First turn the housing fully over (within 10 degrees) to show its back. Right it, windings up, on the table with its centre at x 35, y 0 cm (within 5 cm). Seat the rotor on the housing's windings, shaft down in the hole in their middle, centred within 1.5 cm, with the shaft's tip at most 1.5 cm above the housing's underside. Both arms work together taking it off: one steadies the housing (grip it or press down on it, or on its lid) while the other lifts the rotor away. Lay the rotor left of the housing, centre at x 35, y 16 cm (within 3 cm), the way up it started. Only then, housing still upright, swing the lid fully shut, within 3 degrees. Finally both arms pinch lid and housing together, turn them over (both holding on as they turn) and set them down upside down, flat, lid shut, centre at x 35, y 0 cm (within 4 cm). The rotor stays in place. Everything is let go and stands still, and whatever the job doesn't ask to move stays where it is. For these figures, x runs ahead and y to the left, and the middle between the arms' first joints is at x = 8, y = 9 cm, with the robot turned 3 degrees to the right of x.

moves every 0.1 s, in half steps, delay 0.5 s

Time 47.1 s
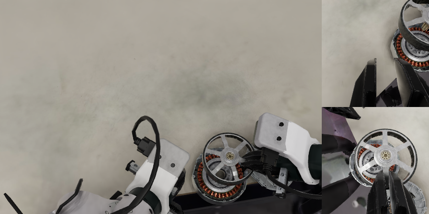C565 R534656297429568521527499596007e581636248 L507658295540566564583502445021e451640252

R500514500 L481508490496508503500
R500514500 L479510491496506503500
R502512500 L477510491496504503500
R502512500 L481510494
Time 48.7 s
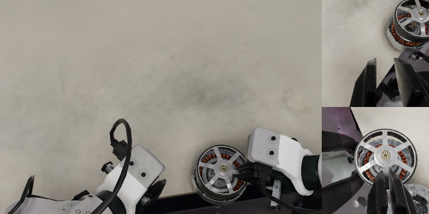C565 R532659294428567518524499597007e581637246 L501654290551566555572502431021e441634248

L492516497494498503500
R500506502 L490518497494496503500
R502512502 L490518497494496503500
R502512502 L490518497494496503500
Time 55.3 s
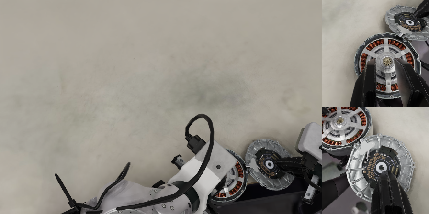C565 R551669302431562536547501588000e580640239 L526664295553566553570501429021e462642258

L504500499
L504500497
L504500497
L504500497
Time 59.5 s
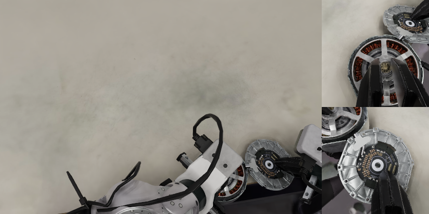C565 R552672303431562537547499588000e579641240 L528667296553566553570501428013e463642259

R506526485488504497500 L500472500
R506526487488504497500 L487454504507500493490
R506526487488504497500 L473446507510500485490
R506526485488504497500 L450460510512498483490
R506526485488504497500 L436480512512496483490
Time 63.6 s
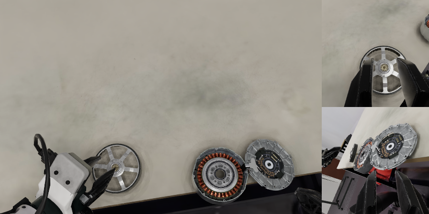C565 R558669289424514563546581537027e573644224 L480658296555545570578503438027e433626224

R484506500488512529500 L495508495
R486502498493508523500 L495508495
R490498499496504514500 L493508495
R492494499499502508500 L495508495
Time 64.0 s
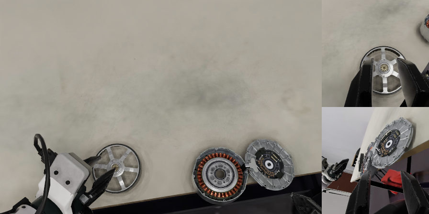C565 R556670288429507570533591525040e569646223 L480657296555545570578503437027e433626224

R492494499501502506500 L495508495
R492492499503500506500 L492508497
R494492499503500506500 L494508497
R494494499501500506500 L494508497
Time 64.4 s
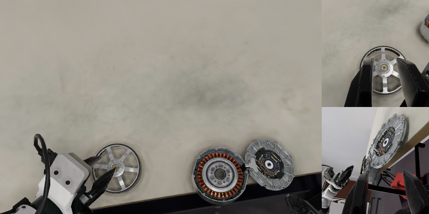C565 R555672288433504574524595517044e566648222 L480657296555545570578503437027e433626224

R494494499501500506500 L493508495
R494494499501500506500 L493510495
R494496497501500506500 L493508495
R494496497501500506500 L492508497
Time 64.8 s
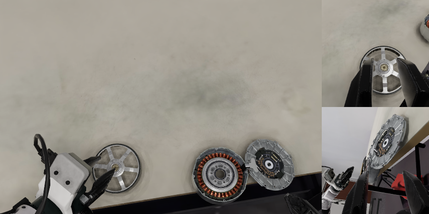C565 R554672288433504574524596517044e566648222 L480657296555545570578503437027e433626224

R494494499501500506500 L492508497
R494494499 L492508497
R494494499 L494508497
R485494510 L492508497
R477494523 L495506495
R470494532501500506500 L495506495
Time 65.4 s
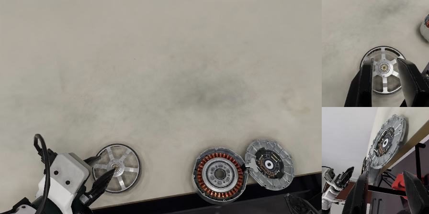C565 R554672288433503574524596517044e566648222 L480657296555545570578503437027e433626224

R468494532501498506500 L496506498
R475486519511496493500 L496504498
R485478508522494483500 L496504498
R490474501530494473500 L496504498
R490476499530494470500 L496506498
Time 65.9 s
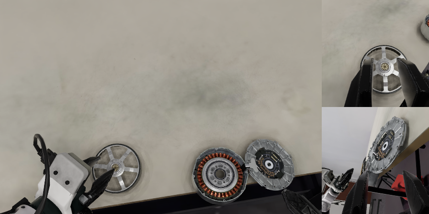C565 R553672290434504575524596517044e565649223 L480658296555546570578503438027e432626224

R490472499532494468495 L497506496
R486474498530492468495 L496506498
R484476496532492468500 L496504498
R482476496532492468500 L496504498
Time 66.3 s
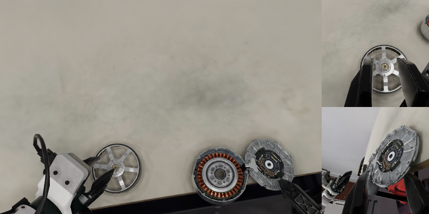C565 R551670294433503574530592523044e565649225 L480658296555546570578503438027e432626224

R480476496532492468500 L496506498
R478476495532492470500 L496504498
R476476495532492470500 L496504498
R475478493532492470500 L496504498
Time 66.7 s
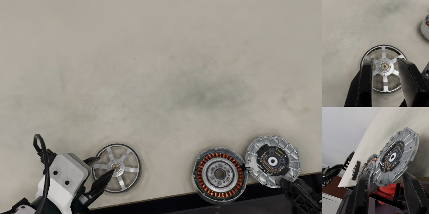C565 R552666294432504574547579539040e564649223 L480658296555546570578503438027e432626224

R473480493532490470500 L496506498
R473482493532490470500 L496506498
R471482492532490470500 L496504498
R469484490532492470500 L496504498
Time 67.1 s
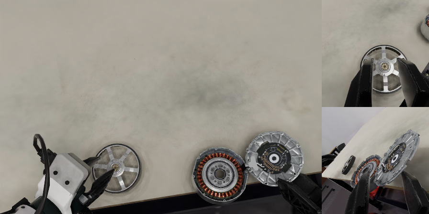C565 R551662294431505573561559554040e564648221 L480658296555546570578503438027e432626224

R467486490532492470500 L496504498
R467486490534490470500 L496504498
R467490490534490470500 L496504498
R465492490532490470500 L496504498
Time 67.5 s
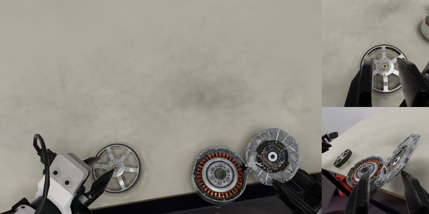C565 R548659294430505571568535564040e563648219 L480658296554546570578503438027e432626224

R465494490532490470500 L496504498
R463496489532490470500
R465498490534490470495
R465502490532490472495
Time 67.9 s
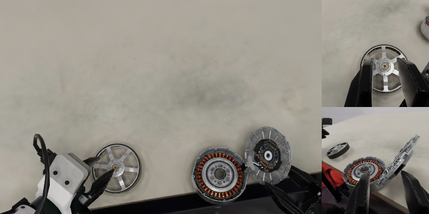C565 R545656293429505570570508571040e560649218 L480658296554546570578503438027e432626224

R465504488532490472495
R465504490534490472500
R465506490534490472500
R465508490534490472500
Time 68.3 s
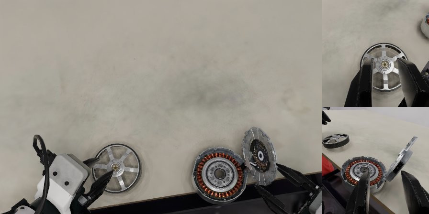C565 R541655292427506568566480572039e558649218 L479658296554547570578503438027e432626224

R467508490534490474500 L506500503490502487500
R469510492536490474500 L514498504481504475500
R471512492536492474494 L516498504474504466505
R471514490534492474494 L518500502470506464505
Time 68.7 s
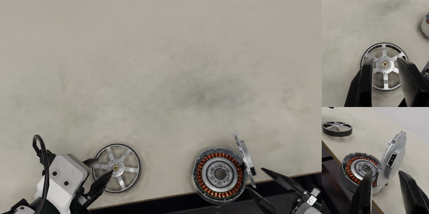C565 R538656291426508567557454568034e556650218 L479658296554547570578503438027e432626224

R488512484522492485500 L516500500470506464507
R503512480511494495500 L514500500470506464505
R523512481493506509500 L515502496468506466507
R534512486482516518500 L514502498468506466505
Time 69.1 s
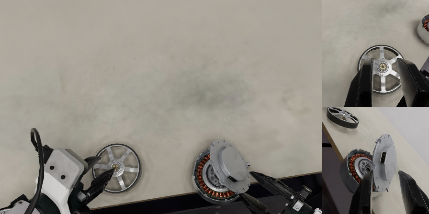C565 R534658290424508565543432559033e555651220 L481658296559546566577492437028e432626225

R525502493452518548506 L515500496468506464507
R508496499426516573506 L515498496468506464505
R492490499410512593509 L515496496470506464508
R486488500405512599506 L517494496470506464506
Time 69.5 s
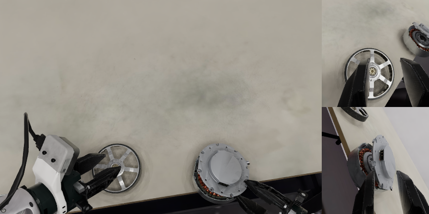C565 R534662288424511564533421552028e555651221 L483657297570543557571467438037e433628229

R484490498405510601509 L517494494468506464507
R482490498403510601506 L517492494468506464505
R480490496403510601508 L519490494468506464500
R481492494403510601506 L521488495470506464500
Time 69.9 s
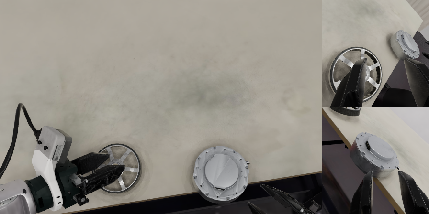C565 R540664287429513569556452567034e557649216 L485656296580537548560443444045e434629233

R483492492403510599508 L521484493470506464500
R483490492403508599506 L523482493470506464500
R483496490428504578500 L525480493470508464500
R483502488453500556500 L525478493470508464500
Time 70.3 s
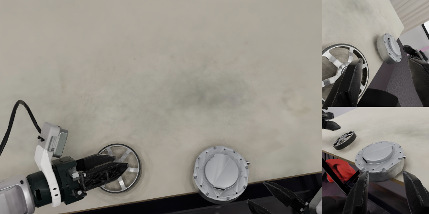C565 R540664288428513569569530566045e559647214 L487654296587527540545423454053e435630237

R487502490478500531500 L517486494479506475500e519522510
R489502495485500524500 L517486494483504478500e521526507
R488502497485500522500 L514484498486504482500
R488502497485500524500 L512484498484504482500
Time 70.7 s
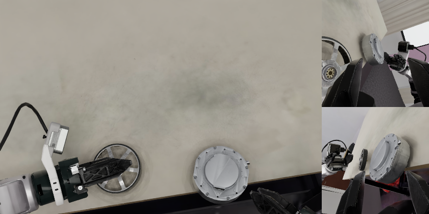C565 R539665288428514568540588525053e561648217 L489652295593516534527409468053e437632240

R488498497490500519500 L512484498488504484500
R488500497487502521500 L510486499493504489500
R488504498483502524500 L508488499499504494500e516516504
R488502498485502524500e508498501 L508490499e516518502
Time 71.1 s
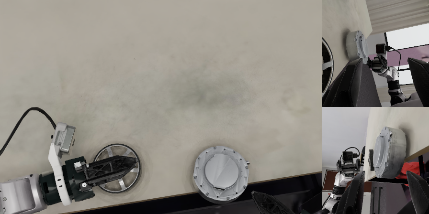C565 R539667287427513567524597508054e561649219 L492649294595505531512403480053e440635242

R488496497492500519500e510494497 L504496499
R486490498498498514500 L502498500
R486490498501498510500 L506496499
R488492497501498508500 L508496497
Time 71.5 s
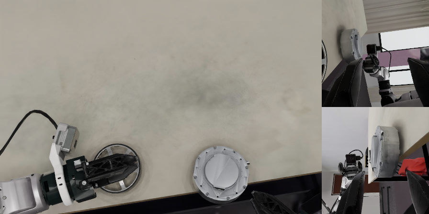C565 R539669286427513567517599499054e560650220 L493648294595501530505401487053e441636243

R488492497501498508500 L508496497
R488492497501498508500 L508494497
R490492497501498506500 L508494497
R490490497501498506500 L508494497
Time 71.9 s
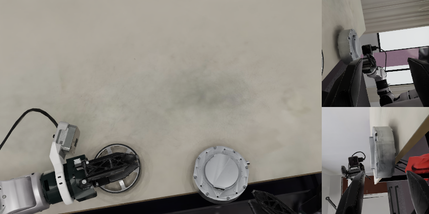C565 R539670286427512567510599493054e562649221 L493647295595500530505401486053e442638243

R488490497501498506500 L508494497
R488490498503498506500 L508494497
R488490498503498508500 L508494497
R488490497503498508500 L506494499
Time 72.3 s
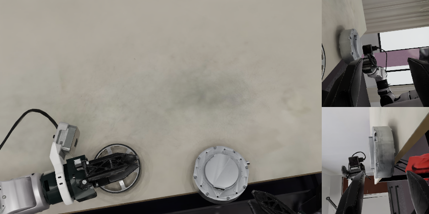C565 R539670286426512567510599493054e562649221 L493648295595501530505401487053e442638243

R488494497501498506500 L506494499
R490494497 L506494499
R490494497 L506494499
R488496497 L506496499
R477496507 L506494499
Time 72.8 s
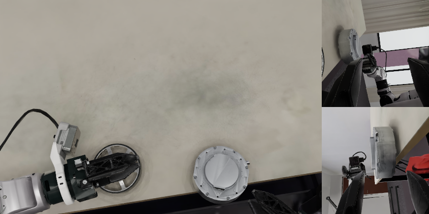C565 R539669287427512567510599493054e562649221 L493648295595501530505401487053e443638243

R463498520 L506494499
R461498521499498506500 L506494499
R466498516499498506500 L506494499
R477496507501498506500 L506494499
R482492502501498508500 L504496499
R484492498501498506460 L504498499
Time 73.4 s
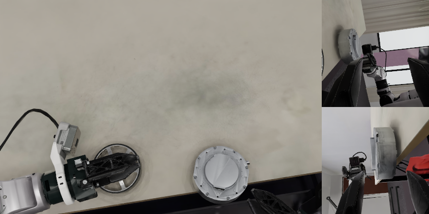C565 R538670288427511567510599494054e561650221 L493648295595501530505401487053e443638243

R486492498501496506460 L502498498
R486490498501496508460
R486490498501496508471
R486490498503498508471
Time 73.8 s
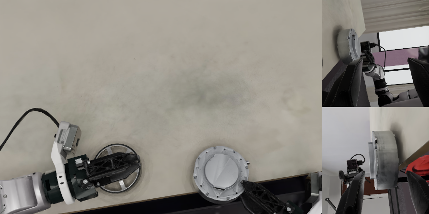C565 R535670291427512567510599493054e559651223 L494647295596500529504401487053e443638243

R486490498503498506471
R484472498505488507490
R480456497507480509490
R476440499511466511490
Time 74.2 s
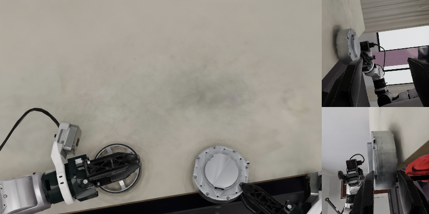C565 R535671291427513567510599493030e559651224 L494647295596500529504401486053e443638244

R472428500516458516490e555484545
R469424502518454518490e561476556 Le508508499
R464426497515452522490 Le508508499
R462428499513454524490 L510502503500510502500
R466434498511458522490 L518506504500520502500
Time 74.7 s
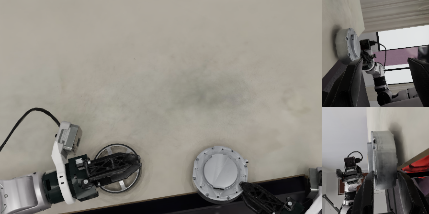C565 R534669291423515562514599493030e562651226 L494647294596500529504401486053e443638244

R474452495508468517490e526474546 L520508503498522502500
R480464496504476513490e524474531 L516518498496518503500
R480464497504484513490 L512514498496514503500
R478450501507486521490 L512510500498512502500
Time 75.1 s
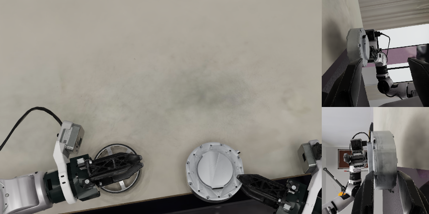C565 R532661292409510540513599504030e572647236 L495646294596499527503401486053e444639245

R481452504508488519490 L510508499498512502500
R484456502506488515490 L510508499498510502500e501482522
R486462502504488513490e511482522 L510510501500510502500
R486462500504488513490e513478522 L510506501500510500500
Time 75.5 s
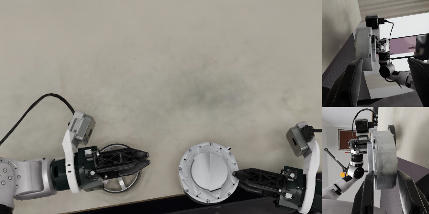C565 R529657292403509523512599509030e576643244 L497646295599499516501401485053e445636251

R486462500504492517490 L504504501
R486462500504494519490 L502508500
R490468501504496517490 L500504500
R492468503504498517490 L500504502
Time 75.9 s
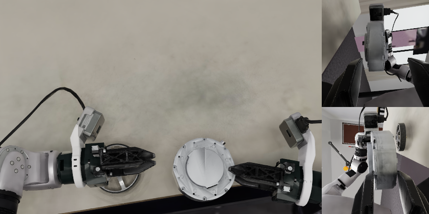C565 R527653293402506518508599512030e577641248 L499647295600500508501401486053e446634255

R492470503504498515490
R492472503504498515490
R492472501502498514490
R492472501502498514490
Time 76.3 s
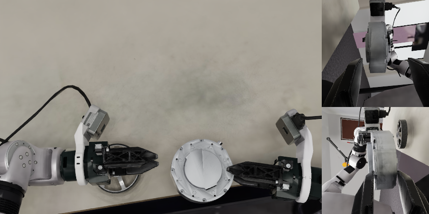C565 R527652293401507514509599512030e578639249 L500647294600499505500401486053e447632258

R492472501504498515490
R492470501504498515490
R492470503504498515490
R492472501504498515490
R492472501504498515490
R492472501504498515490
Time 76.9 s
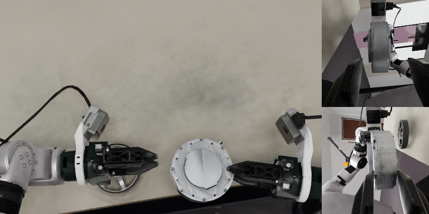C565 R526652293401506514508599512030e578639250 L500647295600499505500401486053e447632258

R492472501502498512490
R492472501502498512490
R494474501502498512490
R494478501503498510490
R494478501503498510490
R496480501503498510490
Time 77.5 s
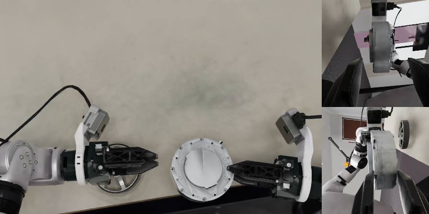C565 R526651293401505514507599512030e578639250 L500648295600500505500401486053e447632258

R496480501503498510490
R496480501503498508490
R496486501503500506490
R496486501503500506490
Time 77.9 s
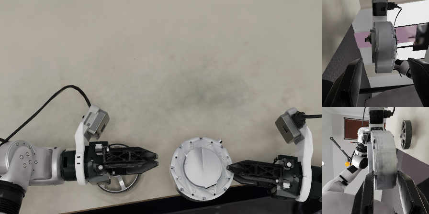C565 R526651293401504514506599512030e578639250 L500648295600500505500401486053e447632258

R496484501503500506490
R496484501503498506490
R496484501503498508490
R496482501503498508490
R496486501501500506490
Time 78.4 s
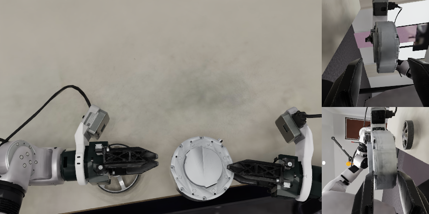C565 R526650293401503514504599512030e578639250 L500648295600500505500401486053e447632258

R496488501
R496486501501500506490
R496478501503498510490
R496478501503498510490
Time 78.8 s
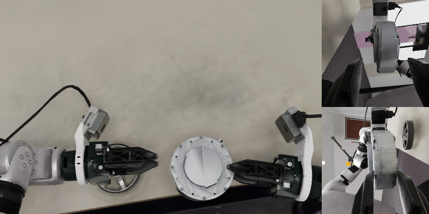C565 R526650293401502513504599513030e578639250 L500648295600500505500401486053e447632258

R496480501503498510490 L517500496
R496482501503500508490 L532498490
R496482501503500508490 L538492489
R496484501503500508490 L532490490
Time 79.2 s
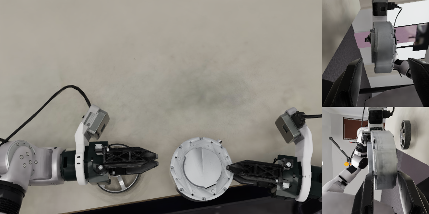C565 R526651293401505514506599512030e578639250 L500648295600500505500401486053e447633258

R496482501503498508490 L525492495
R496482501503498508490 L519494496
R496482501503498508490 L510494497
R496484501501500508490 L504496497
